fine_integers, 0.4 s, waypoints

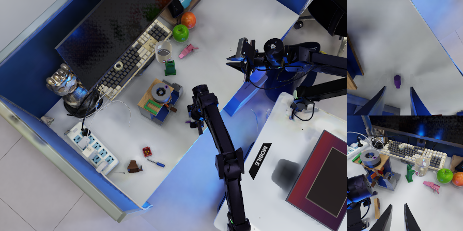R 341 -204 284, 84 27 -47, 30 -95 -1, 15. L 375 2 31, 20 16 -97, -63 78 1, 31. Camera 269 337 1332, 14 -23 -96, -86 -50 0
34080,-20427,28414,-25306,-3757,-15222,1527,37474,188,3106,-9623,27320,1333,3059

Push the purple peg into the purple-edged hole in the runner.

34059,-20427,28408,-25304,-3769,-15210,1562,37898,392,1324,-9626,27296,1259,2996
